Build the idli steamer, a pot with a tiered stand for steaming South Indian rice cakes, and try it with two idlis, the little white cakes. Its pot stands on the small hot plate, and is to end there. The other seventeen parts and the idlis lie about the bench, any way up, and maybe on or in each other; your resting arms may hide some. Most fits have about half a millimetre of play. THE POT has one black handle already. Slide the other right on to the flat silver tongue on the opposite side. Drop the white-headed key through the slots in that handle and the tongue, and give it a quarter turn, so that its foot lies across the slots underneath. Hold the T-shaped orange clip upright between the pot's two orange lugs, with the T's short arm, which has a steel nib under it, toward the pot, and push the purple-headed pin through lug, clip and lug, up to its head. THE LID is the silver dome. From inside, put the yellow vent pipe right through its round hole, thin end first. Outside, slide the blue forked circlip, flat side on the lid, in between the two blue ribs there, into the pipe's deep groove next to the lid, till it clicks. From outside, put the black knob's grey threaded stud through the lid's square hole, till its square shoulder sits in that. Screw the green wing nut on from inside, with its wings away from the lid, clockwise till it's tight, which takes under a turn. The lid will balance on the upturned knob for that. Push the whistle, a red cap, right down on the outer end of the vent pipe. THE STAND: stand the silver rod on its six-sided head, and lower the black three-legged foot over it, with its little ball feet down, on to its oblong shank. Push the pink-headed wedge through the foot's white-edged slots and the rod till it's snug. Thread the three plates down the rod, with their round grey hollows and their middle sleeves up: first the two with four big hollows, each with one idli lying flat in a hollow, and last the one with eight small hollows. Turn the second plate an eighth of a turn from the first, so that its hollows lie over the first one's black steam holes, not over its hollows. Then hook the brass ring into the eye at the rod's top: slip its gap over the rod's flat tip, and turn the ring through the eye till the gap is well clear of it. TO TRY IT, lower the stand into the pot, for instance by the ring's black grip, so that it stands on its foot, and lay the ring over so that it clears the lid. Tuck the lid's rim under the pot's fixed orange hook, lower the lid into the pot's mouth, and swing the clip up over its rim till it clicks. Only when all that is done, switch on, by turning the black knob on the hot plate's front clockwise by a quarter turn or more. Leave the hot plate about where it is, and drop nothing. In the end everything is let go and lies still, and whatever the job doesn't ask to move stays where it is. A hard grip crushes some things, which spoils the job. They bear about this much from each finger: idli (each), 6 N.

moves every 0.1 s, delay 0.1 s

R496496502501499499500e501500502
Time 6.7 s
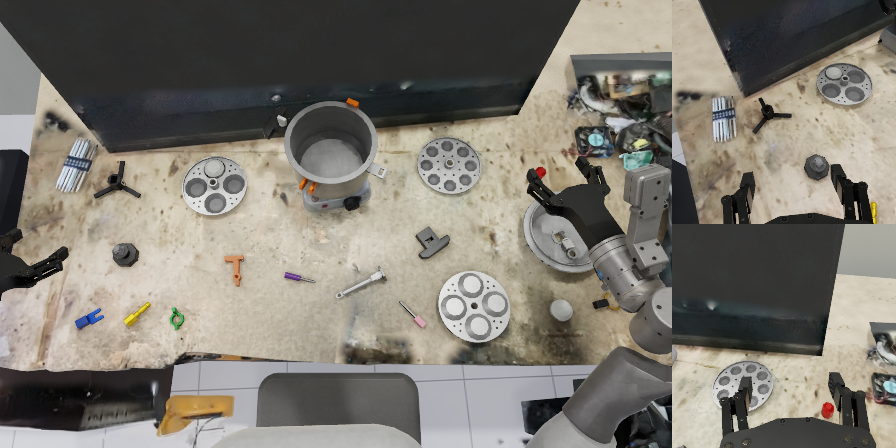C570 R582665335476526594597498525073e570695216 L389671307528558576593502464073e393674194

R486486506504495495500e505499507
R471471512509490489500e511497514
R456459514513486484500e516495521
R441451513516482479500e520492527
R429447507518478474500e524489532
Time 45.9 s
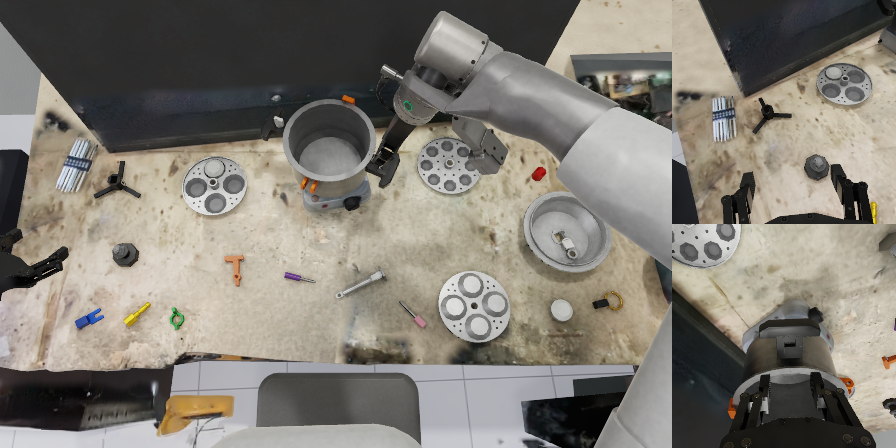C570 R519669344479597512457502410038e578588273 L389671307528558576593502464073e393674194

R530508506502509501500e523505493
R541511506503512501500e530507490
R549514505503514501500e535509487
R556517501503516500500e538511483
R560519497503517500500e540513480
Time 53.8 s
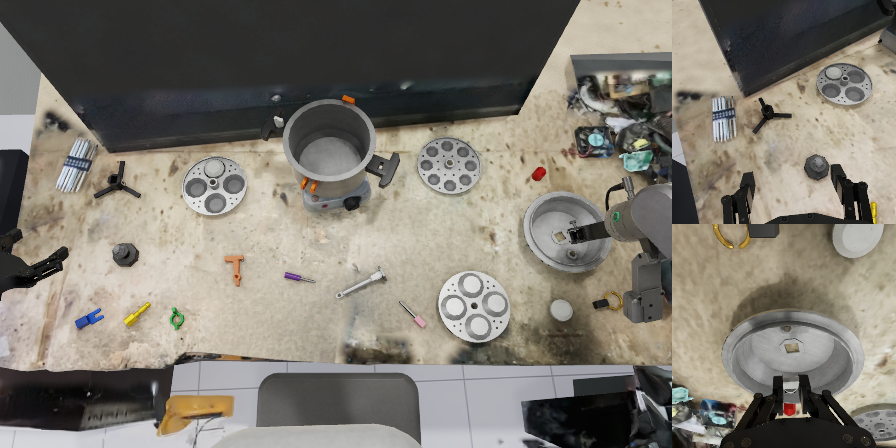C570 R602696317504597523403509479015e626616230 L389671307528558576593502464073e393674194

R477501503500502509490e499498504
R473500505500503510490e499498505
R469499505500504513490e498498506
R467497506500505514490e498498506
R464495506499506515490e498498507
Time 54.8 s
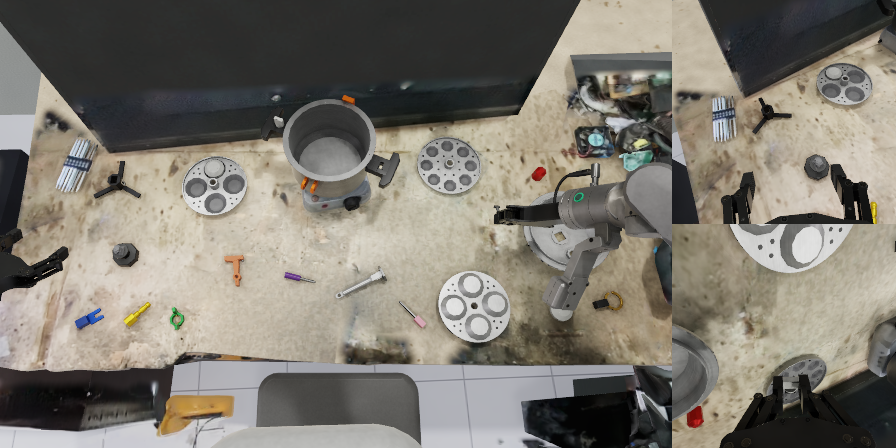C570 R564690322457586526411455501015e624614236 L389671307528558576593502464073e393674194

R461482514496512519490e496498510
R463481515494513520490e496498511
R466480516493515519490e496498511
R469480517492516519490e496498511
R471481516491515518490e495498511
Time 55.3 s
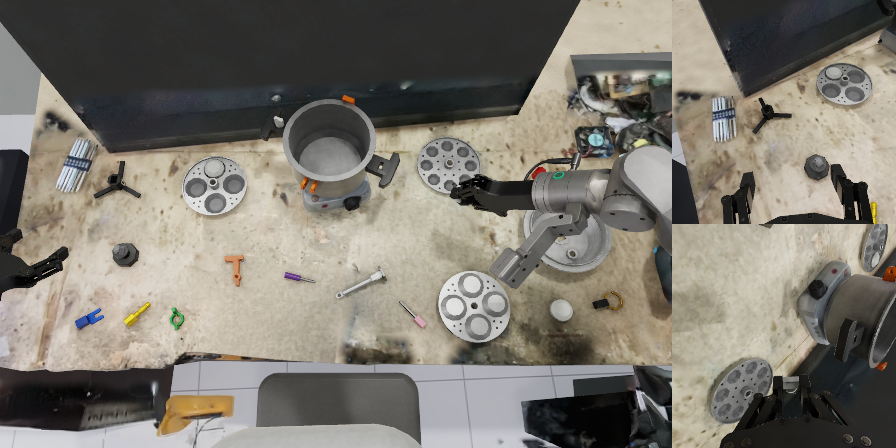C570 R544679330435569532437428528015e622613241 L389671307528558576593502464073e393674194

R475482518489516518490e495498512
R478484518488516517490e495499511
R482487518487516516490e495499511
R483489517486516516490e495499511
R486491516485516515490e495499511
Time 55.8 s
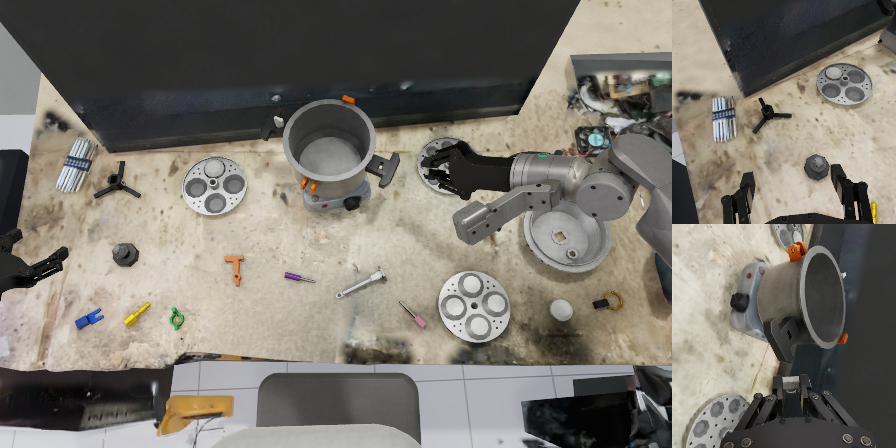C570 R532670338425554539475423559015e620613246 L389671307528558576593502464073e393674194

R487494515484516514490e495500510
R489497514483515513490e494500511
R490500511482513512490e494500511
R491502509482512511490e494500510
R491503507483512510490e495500509
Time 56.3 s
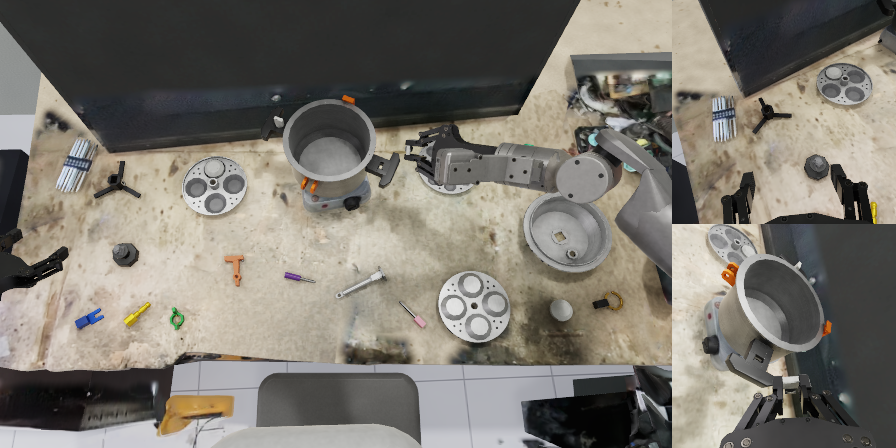C570 R525667344423548543511445583015e618612250 L389671307528558576593502464073e393674194

R491504505483511509490e495501509
R490505503483509509490e495501509
R490506501484508508490e495501509
R492506501484508507490e495501507
R492505500485507507490e496501507
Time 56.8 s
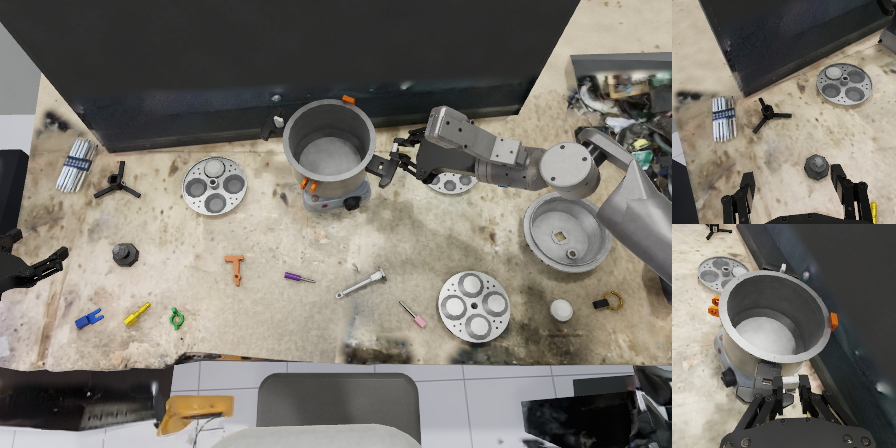C570 R521669344423549541533476591015e615613254 L389671307528558576593502464073e393674194

R493505499487505506490e496501506
R494505499489504505490e496501505
R494504499491504504490e497500505
R495503499493503503490e497500504
R497503499494502502490e498500503
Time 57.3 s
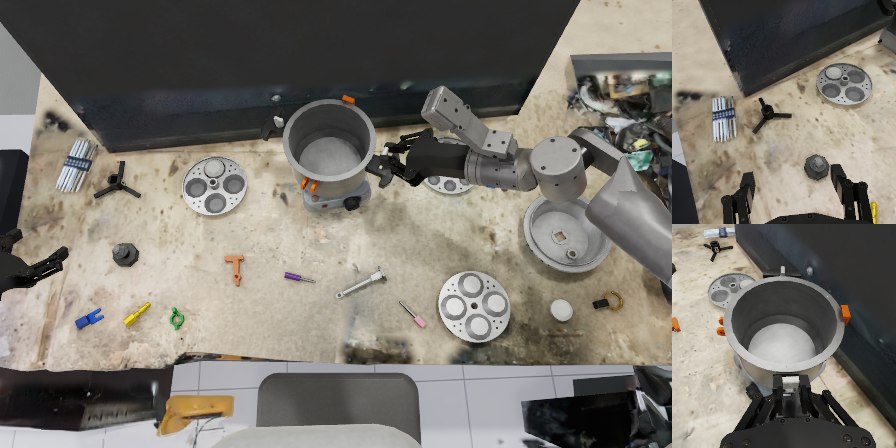C570 R517671343421549537541496591015e614613256 L389671307528558576593502464073e393674194

R498502500496501501490e499501502
Re499501501
R500500502
hold
R501501502
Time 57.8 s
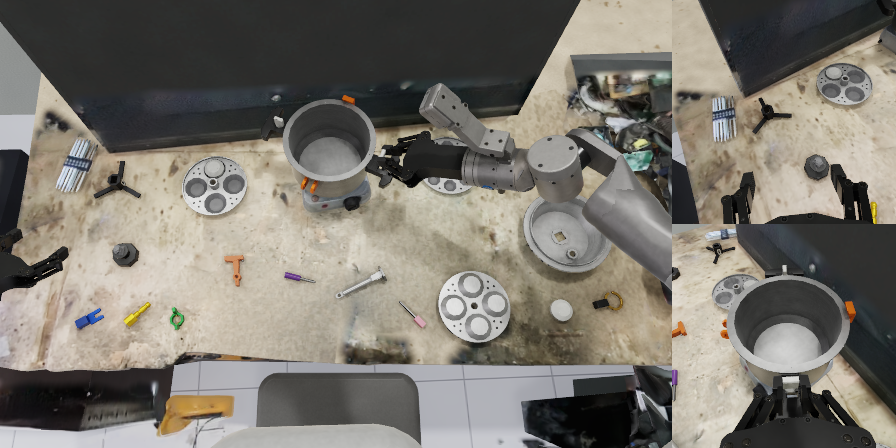C570 R517671343421550536542500591015e614613257 L389671307528558576593502464073e393674194

hold
hold
hold
R500502500
R500504500
R500503500
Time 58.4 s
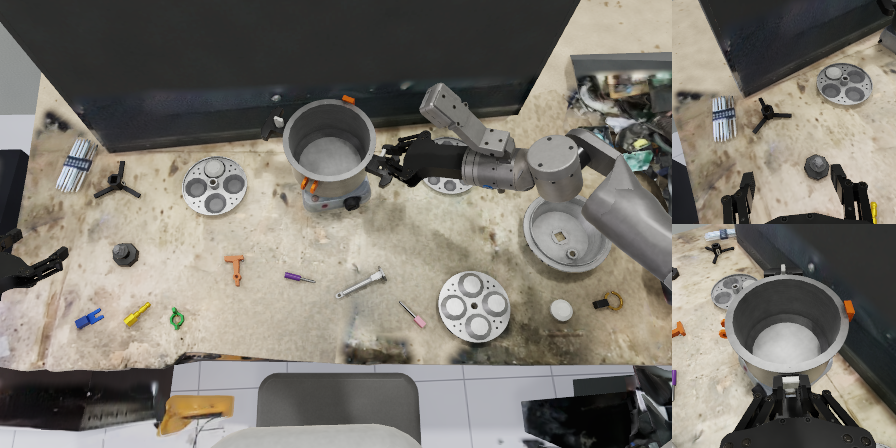C570 R517672343421550536542500591015e613613257 L389671307528558576593502464073e393674194

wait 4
R501503501
R502504501499500499490
R502503501
hold
hold
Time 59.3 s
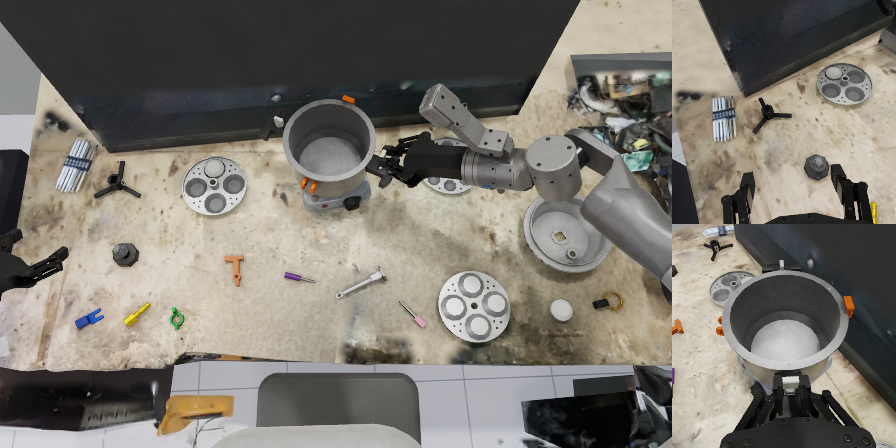C570 R517673343422551536542500591015e613613257 L389671307528558576593502464073e393674194

hold
hold
hold
R500500499500500501490
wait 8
R499501500
R499502499
R499503499
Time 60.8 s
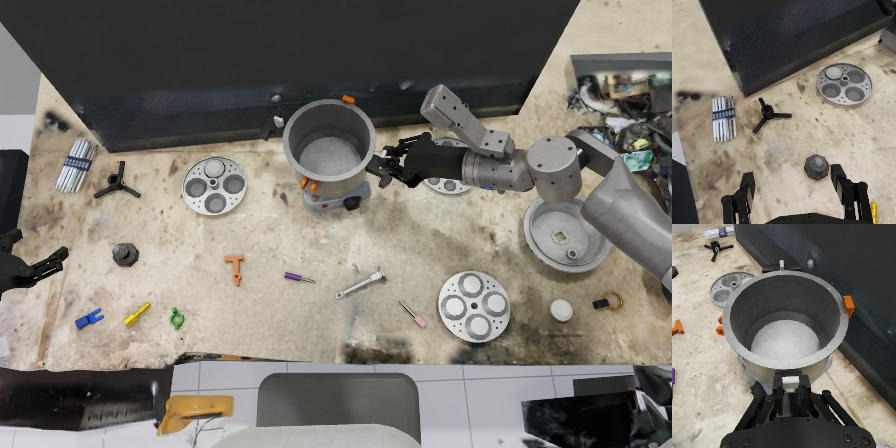C570 R517673343421550536542501591015e613614257 L389671307528558576593502464073e393674194

R499504500
R499505500
R499504500
R500503500
R499502500
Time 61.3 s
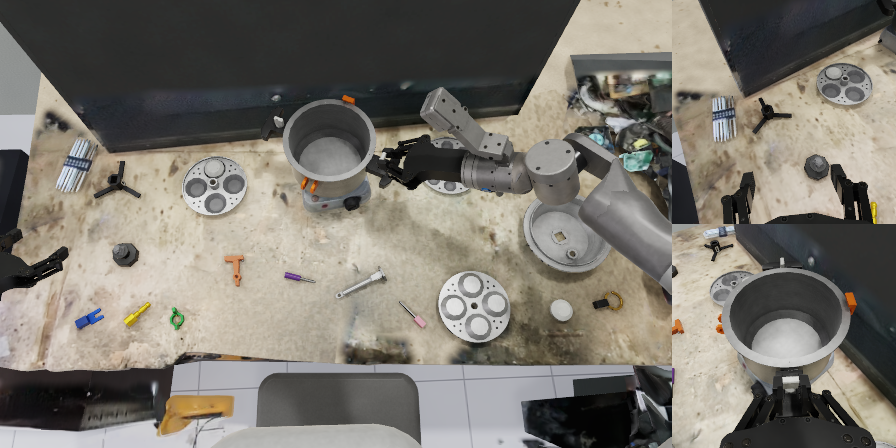C570 R517675343421550536542501591015e613614258 L389671307528558576593502464073e393674194

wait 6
R500502500
R501503500
R501505500
R501506500
R500507500
R500505500
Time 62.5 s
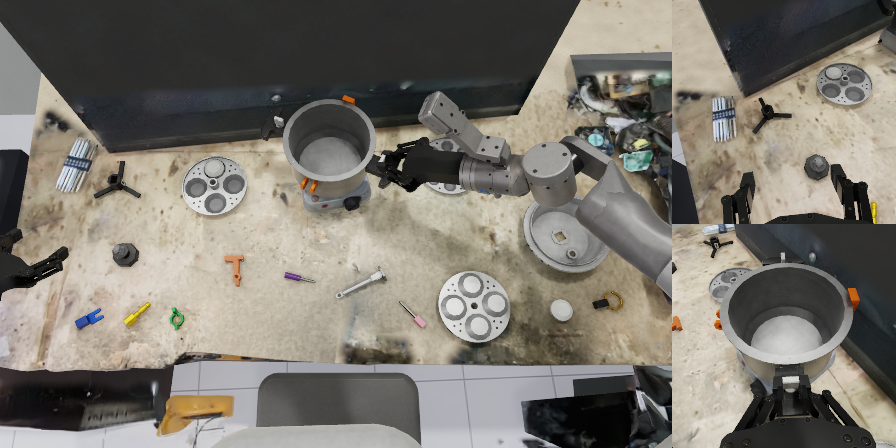C570 R517677343421550536542501591015e613615258 L389671307528558576593502464073e393674194

R500504500
R501502500
hold
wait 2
R501500501500500499514
R501500501500500499509
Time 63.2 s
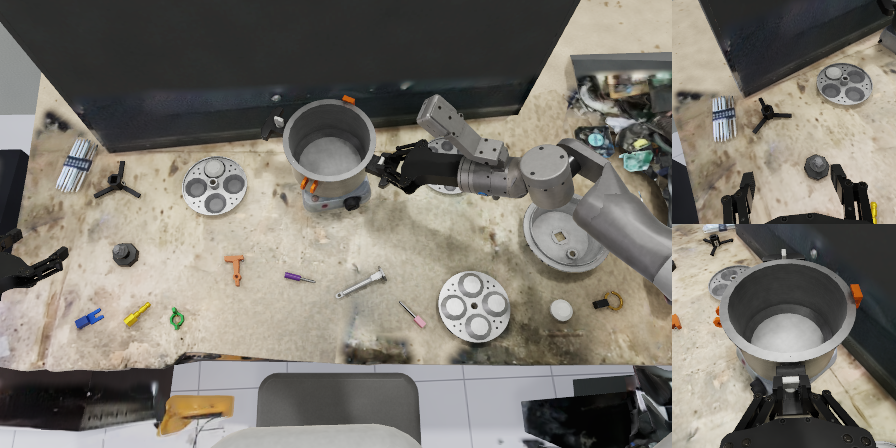C570 R517678343421550535542501591016e613615258 L389671307528558576593502464073e393674194

R501500501500500500507
hold
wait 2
R502498499
R505497498
R509494496
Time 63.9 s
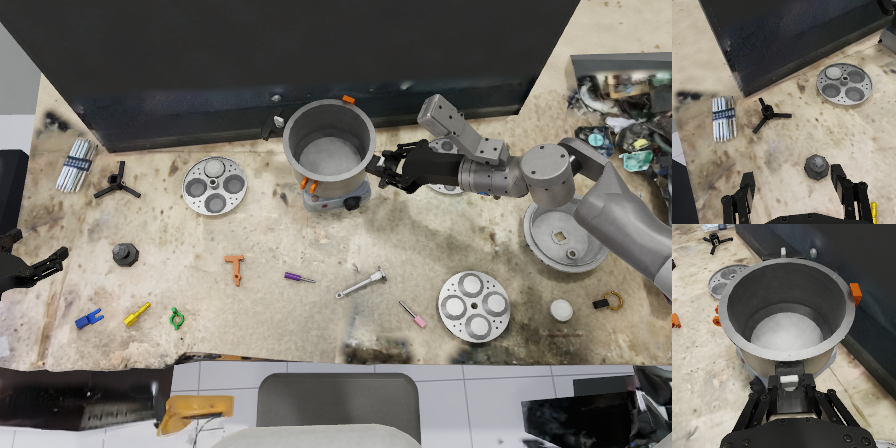C570 R518678343421551536542501591024e613615258 L389671307528558576593502464073e393674194

R511491494
R508492494
R505494495
R501496496
R500497497
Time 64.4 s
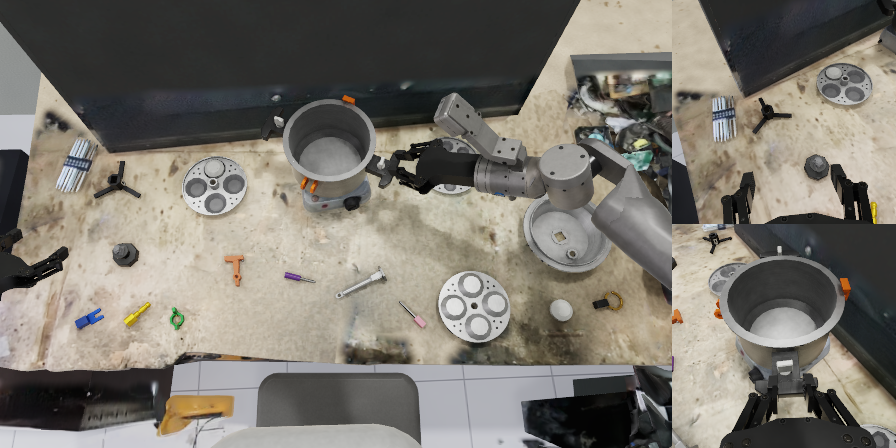C570 R522676342422551536542501591024e615614254 L389671307528558576593502464073e393674194

R498498497
R498499497
R498499497
R498499498
hold
hold
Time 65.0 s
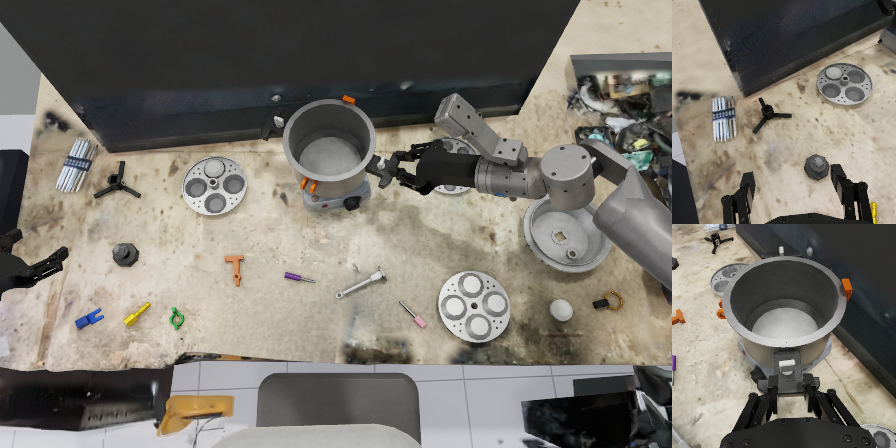C570 R522675341421550535542501591024e615614254 L389671307528558576593502464073e393674194

hold
R500498499501498498500
R500496500502497496500
R499492500503493492500
R498490500504489489500
R500488504506488487488
R501489505506488487488
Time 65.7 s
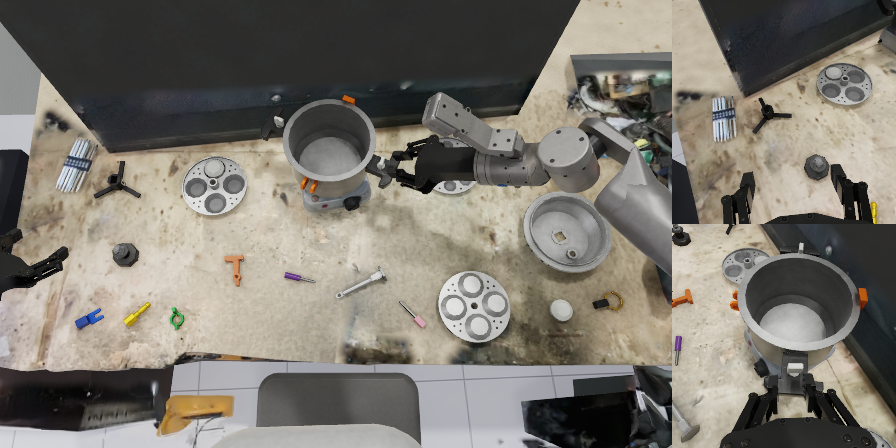C570 R521672339425561527526490596020e612609257 L389671307528558576593502464073e393674194

R499489505505487487492
R499490505505487486500
R499491504506488486500
R499491504506488487500
R498493504506487487500
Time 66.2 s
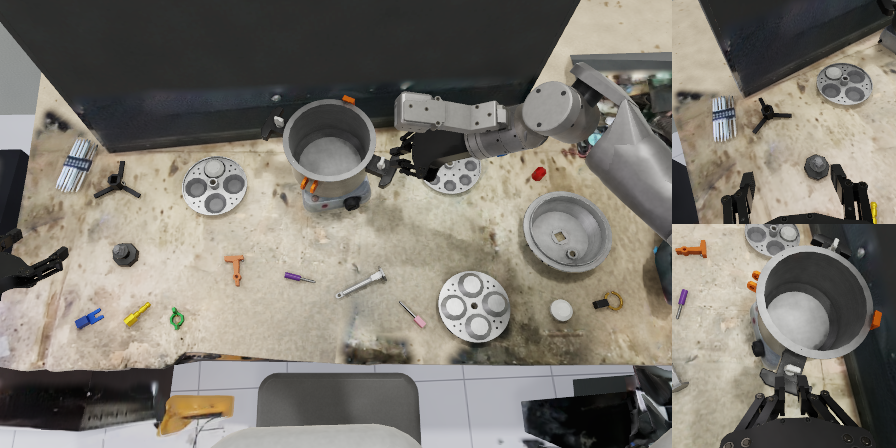C570 R521668339437576516498478598012e604601263 L389671307528558576593502464073e393674194

R498494504506487486500
R498495503505487486500
R497495504505487487500
R497496504506488487500
R498498504506488487500
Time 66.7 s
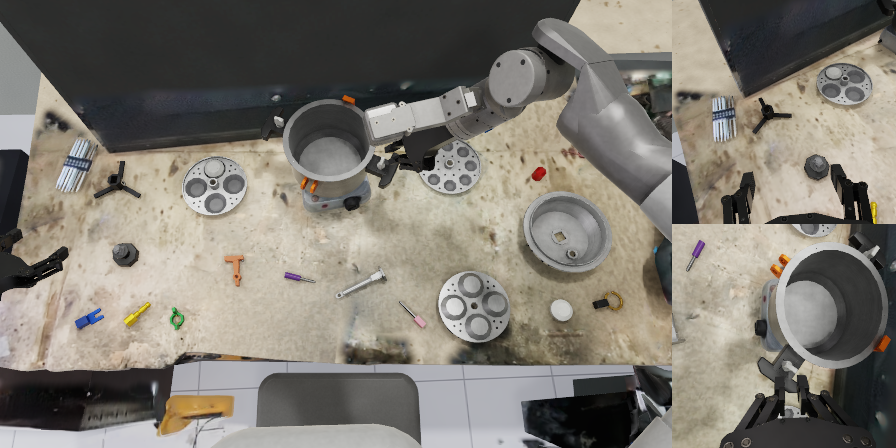C570 R519667340454588510469473591012e594594268 L389671307528558576593502464073e393674194

R498499503505487487500
R498499504505487486500
R497500504506487486500
R497501503506487486500
R497502502505487487500
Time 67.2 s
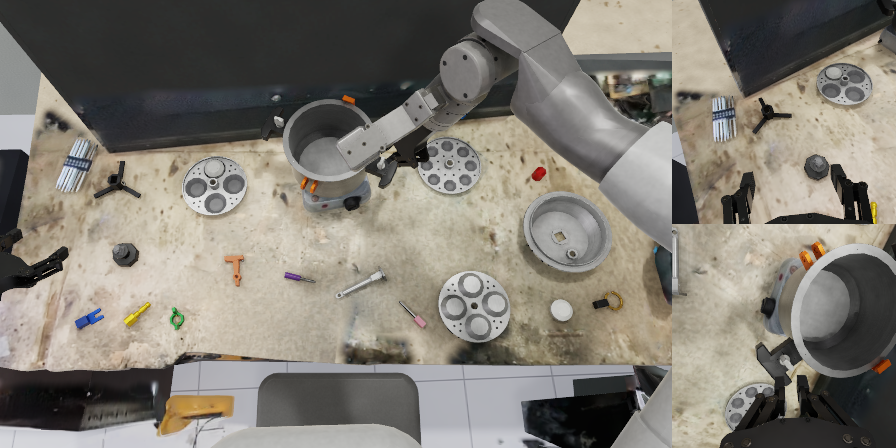C570 R519668340475596510441476577012e583589271 L389671307528558576593502464073e393674194

R497502503505487487500
R498504503505487486500e475488502
R498504502505487486500e475489501
R499504503506487487500
R499505503505488488500
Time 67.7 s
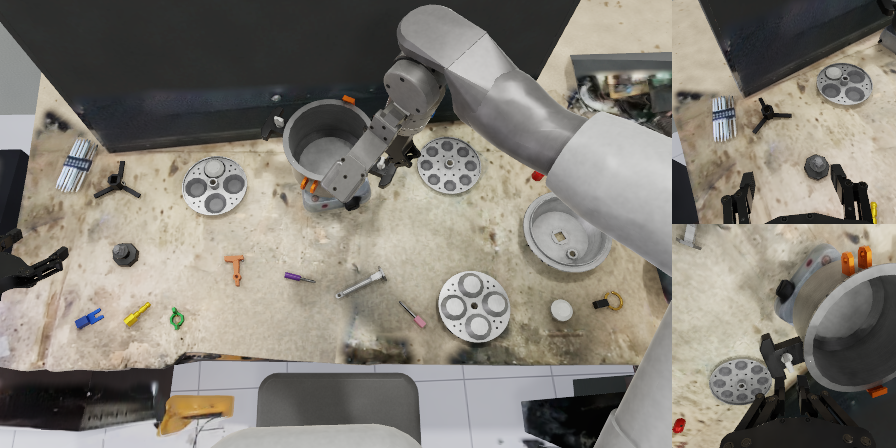C570 R518670341495599516420487559012e572584273 L389671307528558576593502464073e393674194

R498505500503493492500
R498505499503493493500
R499505500503491491500
R498505499502492492500
R498504499502494494500
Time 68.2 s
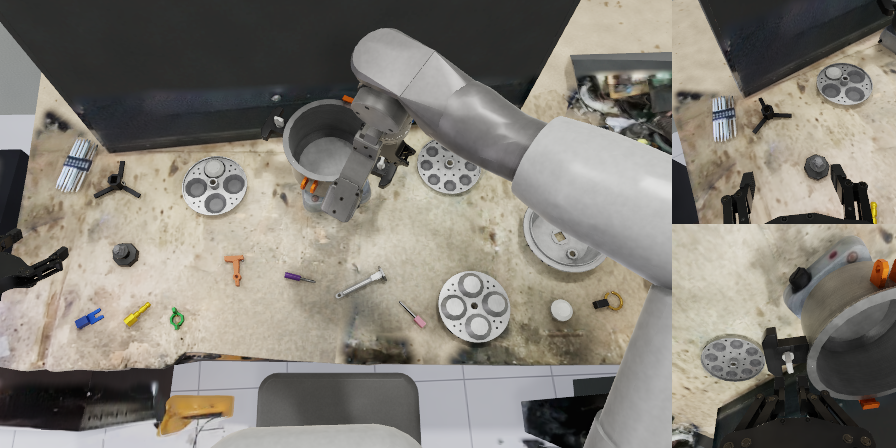C570 R518672341507597521411497546012e566583273 L389671307528558576593502464073e393674194

R499504500502495495500
R498503499501497497500
hold
hold
hold
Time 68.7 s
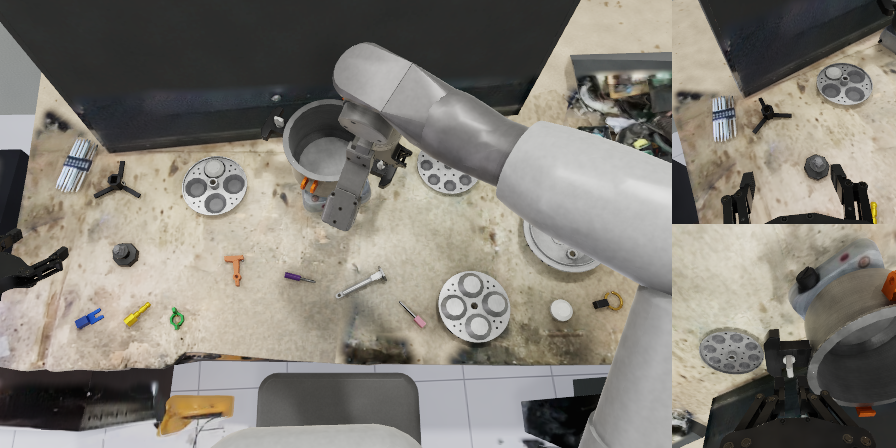C570 R518673341511597523409500542012e564583274 L389671307528558576593502464073e393674194

R500502501
R501504502
R501508503
R501510503
R501509503
R501506504e504509505
R501506504e505509505
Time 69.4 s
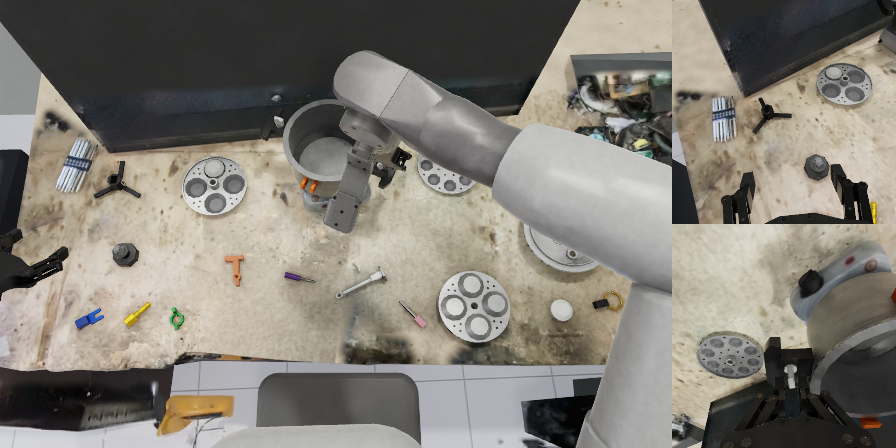C570 R518677342512596524409501541012e564584275 L389671307528558576593502464073e393674194

R500506503
R501505503
R501503504
R501503504
R501502503
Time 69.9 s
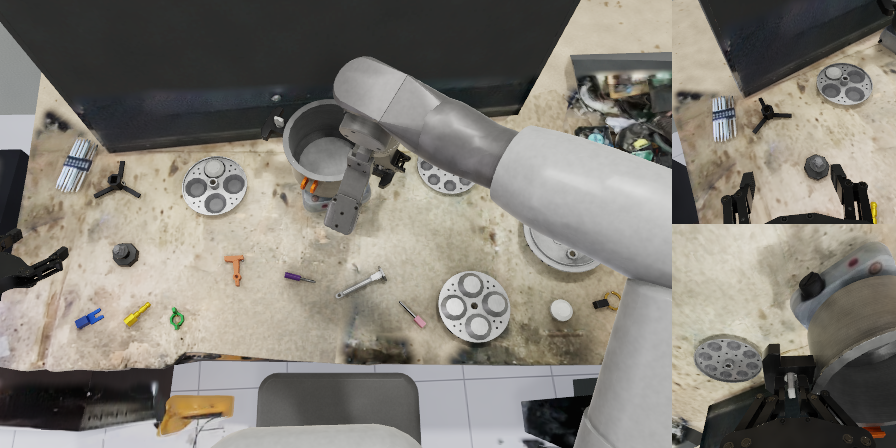C570 R518680342511597523409500541012e565586276 L389671307528558576593502464073e393674194

R501500502
R501499502
R501500502
R501500502
R501499502
R501499502
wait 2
R500500500500500500488
